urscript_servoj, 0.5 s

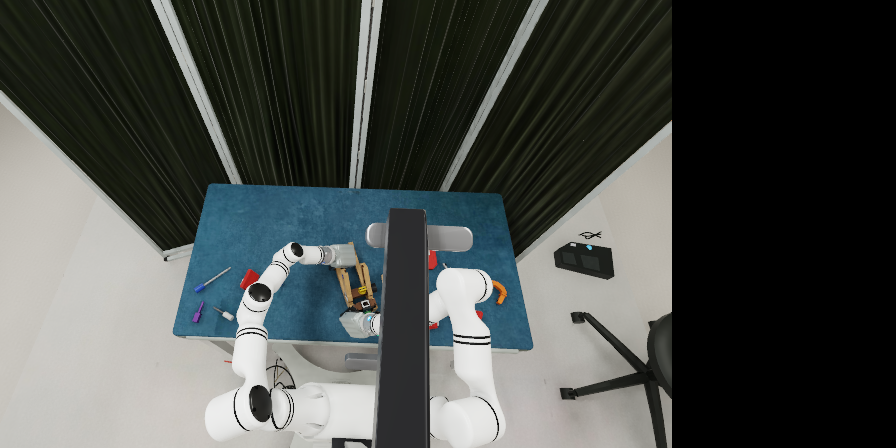R joints 101 -77 2 -117 20 25 -143, 290 -52 87, 52 -54 -66, -18 69 -70, 18, tips -10 81 131, -8 124 137, -15 90 84, -33 89 79, -52 94 76. L joints -71 -108 -36 -23 23 -38 106, 478 57 21, -4 26 -96, 33 -91 -26, 16, tips -7 72 134, -5 113 140, 5 84 86, 23 85 82, 42 91 79. Camera -11 51 1268, 48 1 -88, 4 -100 1
servoj([1.7614, -1.3435, 0.0389, -2.0486, 0.3504, 0.4308, -2.4982]) # right
rq_move(209) # right
set_thumb([-0.010, 0.081, 0.131]) # right
set_index([-0.008, 0.124, 0.137]) # right
set_middle([-0.015, 0.090, 0.084]) # right
set_ring([-0.033, 0.089, 0.079]) # right
set_little([-0.052, 0.094, 0.076]) # right
servoj([-1.2406, -1.8819, -0.6235, -0.4075, 0.4004, -0.6699, 1.8461]) # left
rq_move(215) # left
set_thumb([-0.007, 0.072, 0.134]) # left
set_index([-0.005, 0.113, 0.140]) # left
set_middle([0.005, 0.084, 0.086]) # left
set_ring([0.023, 0.085, 0.082]) # left
set_little([0.042, 0.091, 0.079]) # left

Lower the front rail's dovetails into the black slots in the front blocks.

servoj([1.7590, -1.3808, 0.0268, -2.0033, 0.3518, 0.4136, -2.5039]) # right
rq_move(255) # right
set_index([-0.008, 0.123, 0.137]) # right
rq_move(255) # left
set_middle([0.006, 0.084, 0.087]) # left
